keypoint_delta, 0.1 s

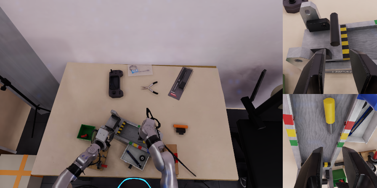R -2 952 264, -18 98 -4, -32 -9 -94, 27. L -175 972 295, 40 51 76, 88 0 -47, 32. Camera 1099, 0 88 48, 100 1 0

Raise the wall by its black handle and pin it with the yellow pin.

R502501499527502497533507504 L500500500504500498496500502
